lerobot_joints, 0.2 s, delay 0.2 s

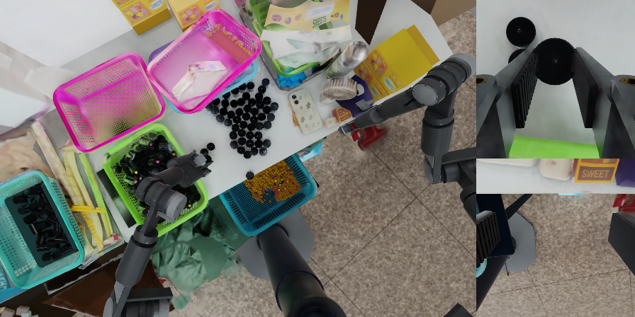R joints -56 63 89 -102 34 134 11, 463 -416 142, -2 3 -100, -1 -100 -3, 75. L joints -138 -90 146 -71 -48 80 27, 593 66 88, 7 -36 -93, -98 -17 0, 25. Camera 513 -21 975, 4 -1 -100, -47 -88 0
{"right_j1.pos": -56.5, "right_j2.pos": 63.3, "right_j3.pos": 89.1, "right_j4.pos": -102.1, "right_j5.pos": 34.2, "right_j6.pos": 134.2, "right_j7.pos": 10.7, "right_grip.pos": 100, "left_j1.pos": -137.7, "left_j2.pos": -90.4, "left_j3.pos": 146.5, "left_j4.pos": -70.6, "left_j5.pos": -48.2, "left_j6.pos": 79.9, "left_j7.pos": 27.0, "left_grip.pos": 33}

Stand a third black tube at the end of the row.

{"right_j1.pos": -55.6, "right_j2.pos": 64.1, "right_j3.pos": 82.1, "right_j4.pos": -101.4, "right_j5.pos": 37.0, "right_j6.pos": 125.5, "right_j7.pos": 6.2, "right_grip.pos": 100, "left_j1.pos": -137.7, "left_j2.pos": -90.4, "left_j3.pos": 146.5, "left_j4.pos": -70.6, "left_j5.pos": -48.2, "left_j6.pos": 79.9, "left_j7.pos": 27.0, "left_grip.pos": 29}
